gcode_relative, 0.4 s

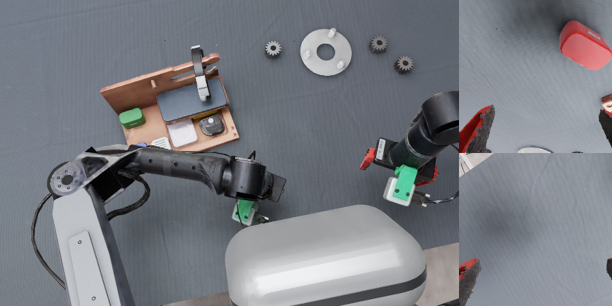R 256 -263 204, -16 9 -98, 52 86 0, 98. L 313 -22 127, 13 -23 -96, 58 80 -12, 79. Camera 165 84 1024, 24 -5 -97, -21 -98 0

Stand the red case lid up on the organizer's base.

T1 G91 G1 X0.0 Y0.0 Z0.0 A0.0 B0.0 C0.0 S98.8
T2 G91 G1 X3.4 Y23.5 Z-30.7 A0.1 B-4.9 C-14.1 S79.8
